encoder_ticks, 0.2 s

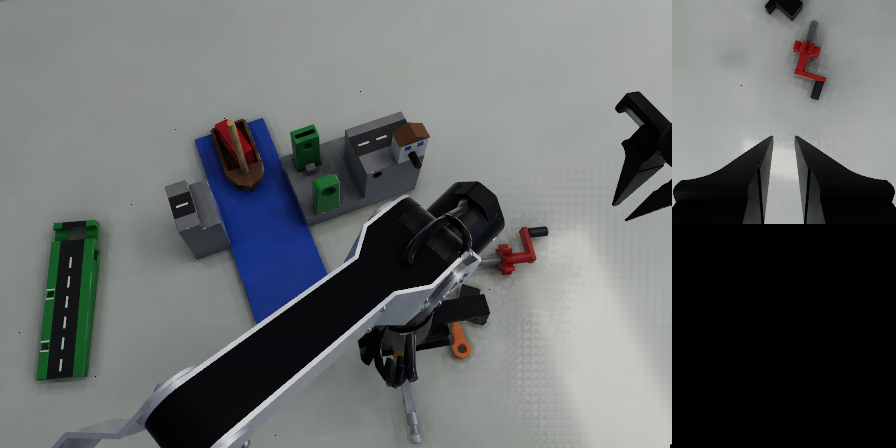R joints -21 108 85 -79 -11 58, 291 -369 124, -13 25 -96, 98 19 -9, 19. L joints -58 130 105 -64 8 -54, 211 -93 60, -10 -7 -99, 7 99 -8, 18. Camera 109 2 636, 41 -9 -91, -22 -98 0
1812,3275,3011,1151,1926,2703,19,1391,3529,3243,1314,2134,1435,18

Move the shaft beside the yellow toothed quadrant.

1812,3275,3010,1152,1926,2702,20,1375,3536,3271,1291,2111,1527,0
